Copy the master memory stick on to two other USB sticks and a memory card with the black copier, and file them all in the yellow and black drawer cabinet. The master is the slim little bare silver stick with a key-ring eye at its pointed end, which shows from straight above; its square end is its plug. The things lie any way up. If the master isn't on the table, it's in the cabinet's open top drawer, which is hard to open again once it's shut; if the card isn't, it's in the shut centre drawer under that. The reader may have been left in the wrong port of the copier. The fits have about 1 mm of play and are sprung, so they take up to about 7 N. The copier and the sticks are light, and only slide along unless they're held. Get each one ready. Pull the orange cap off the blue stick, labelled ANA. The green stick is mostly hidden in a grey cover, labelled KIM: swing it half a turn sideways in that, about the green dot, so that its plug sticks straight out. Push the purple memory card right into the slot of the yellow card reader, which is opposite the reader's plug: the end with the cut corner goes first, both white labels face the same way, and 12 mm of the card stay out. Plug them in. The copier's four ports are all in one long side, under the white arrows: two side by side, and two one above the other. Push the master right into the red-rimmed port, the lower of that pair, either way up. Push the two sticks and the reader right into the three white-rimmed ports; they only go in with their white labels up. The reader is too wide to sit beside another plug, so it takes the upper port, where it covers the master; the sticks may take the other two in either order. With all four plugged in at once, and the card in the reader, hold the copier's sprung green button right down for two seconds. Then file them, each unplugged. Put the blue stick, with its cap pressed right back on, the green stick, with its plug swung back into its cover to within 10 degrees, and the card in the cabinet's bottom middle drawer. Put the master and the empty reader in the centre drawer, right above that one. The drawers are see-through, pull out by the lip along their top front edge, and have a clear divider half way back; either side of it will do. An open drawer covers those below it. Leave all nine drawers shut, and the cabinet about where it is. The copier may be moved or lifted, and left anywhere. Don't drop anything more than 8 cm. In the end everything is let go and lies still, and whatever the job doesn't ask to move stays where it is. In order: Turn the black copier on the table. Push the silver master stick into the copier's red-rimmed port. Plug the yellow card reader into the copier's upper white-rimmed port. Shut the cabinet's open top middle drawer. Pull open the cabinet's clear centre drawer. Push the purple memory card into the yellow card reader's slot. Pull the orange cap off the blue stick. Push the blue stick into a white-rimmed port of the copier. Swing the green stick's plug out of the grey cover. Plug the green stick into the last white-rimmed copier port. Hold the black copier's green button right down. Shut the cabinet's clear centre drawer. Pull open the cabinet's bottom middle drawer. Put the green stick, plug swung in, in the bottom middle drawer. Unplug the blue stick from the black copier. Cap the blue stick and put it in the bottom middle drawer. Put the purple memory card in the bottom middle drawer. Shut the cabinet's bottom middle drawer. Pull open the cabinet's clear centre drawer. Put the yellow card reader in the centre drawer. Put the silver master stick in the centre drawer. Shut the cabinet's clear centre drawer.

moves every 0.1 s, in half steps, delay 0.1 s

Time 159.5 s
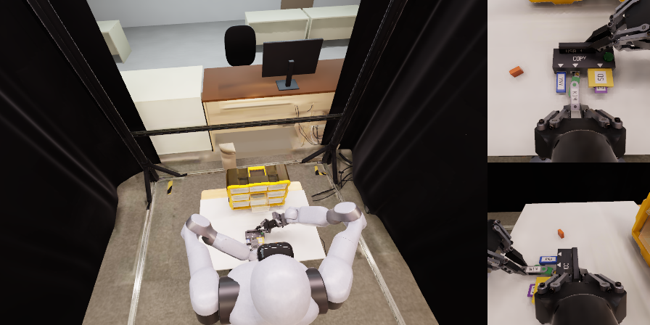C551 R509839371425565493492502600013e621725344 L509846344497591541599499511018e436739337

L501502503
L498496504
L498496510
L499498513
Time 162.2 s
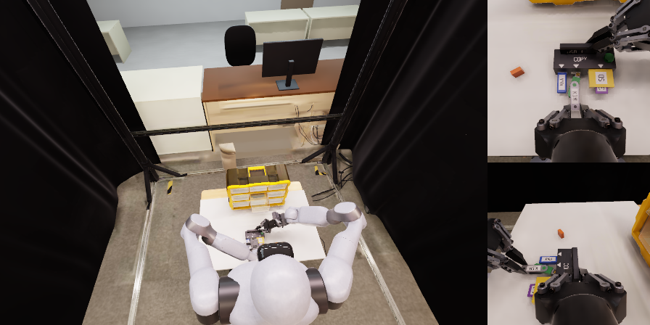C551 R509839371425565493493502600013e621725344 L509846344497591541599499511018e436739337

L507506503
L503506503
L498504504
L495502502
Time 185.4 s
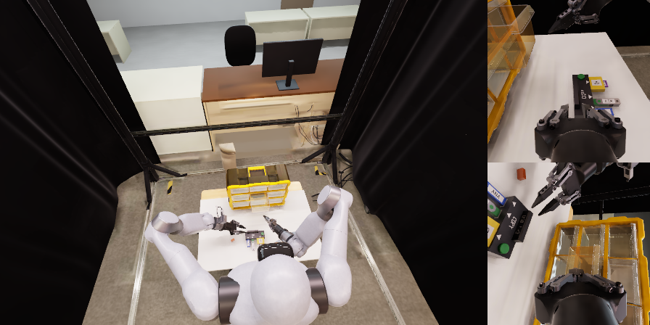C551 R524809387447537577481407532000e600701356 L498833371576565504507498400027e408710326

R493490521
R492490518503498499500
R492490518e478486506
R492490518e478488506
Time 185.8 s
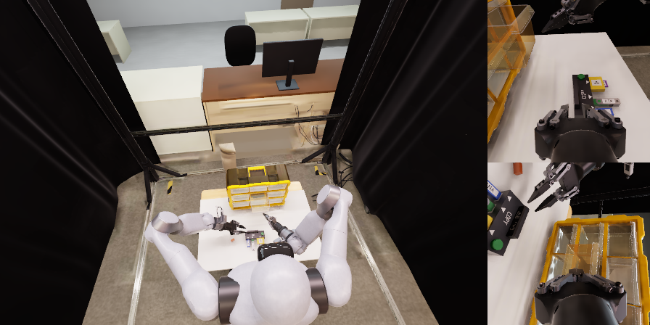C551 R524808390447536576480407531000e599700356 L498833371576565504507498400027e408710326

R492490514
R494492508
R494494504
R496494505
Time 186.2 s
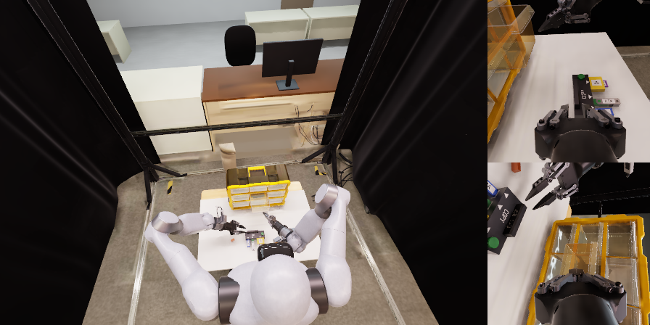C551 R524808392447536576480407530000e596699357 L498833371576565504507498400027e408710326

R496494505
R497494503
R496496500
hold
hold
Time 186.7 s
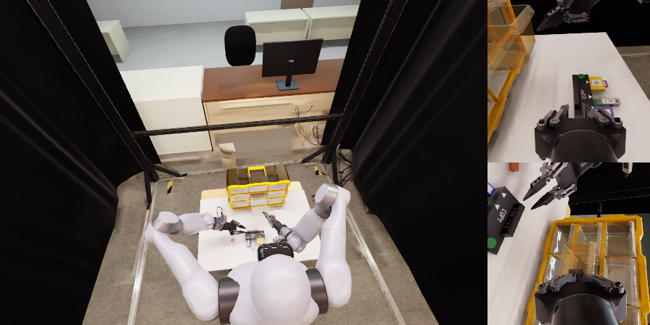C551 R523807392446536577480407530000e596698357 L498833371576565504507498400027e408710326

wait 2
R498500514
R497500527
R497496538504500502500
R497496540
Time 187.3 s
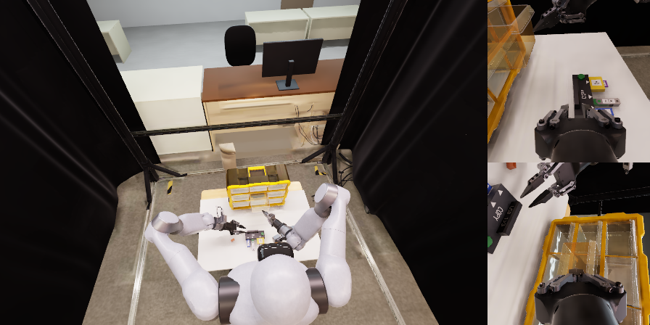C551 R523807395446536577481407530000e596697357 L498833371576565504507498400027e408710326

R493500553
R491496568
R493492575
R494492567
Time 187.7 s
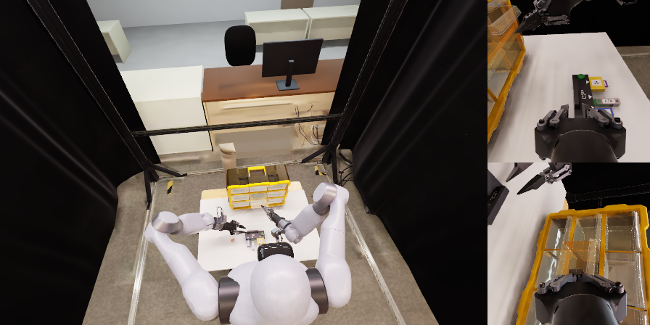C551 R522808405446536576481407530000e594696357 L498833371576565504507498400027e408710326

R496494552e512502496
R496494542e517504496
R501498535
R500498530
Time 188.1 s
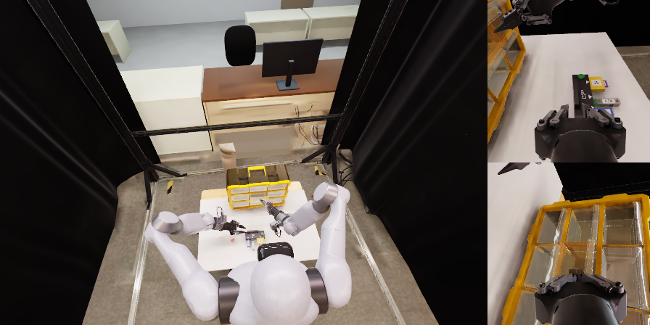C551 R521807415446535577481406529000e595696357 L498833371576565504507498400027e408710326

R500500526
R499500519
R498498516
R498500516e510506498
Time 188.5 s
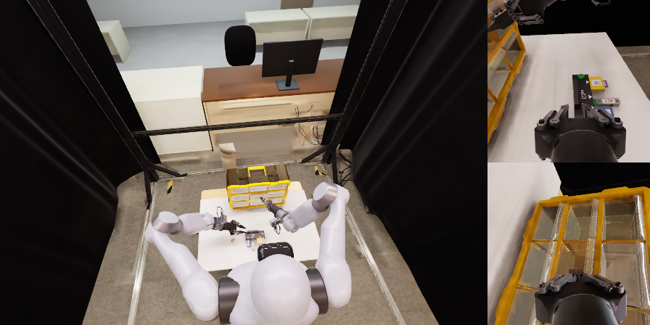C551 R520807419446535577481406529000e595696357 L498833371576565504507498400027e408710326

R500500511e512506496
R504500512
R501502513
R500500511
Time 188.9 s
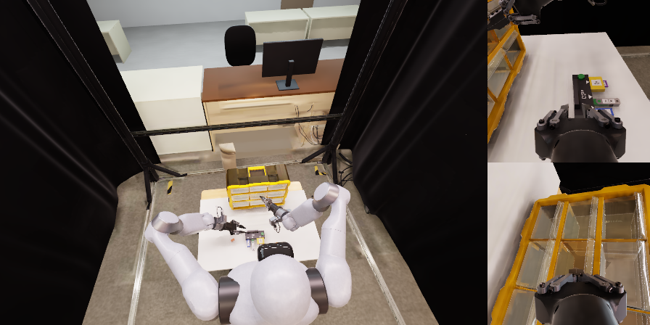C551 R520807422446535577481406529000e595697357 L498833371576565504507498400027e408710326

R500500504
hold
hold
R503502473
R507502442
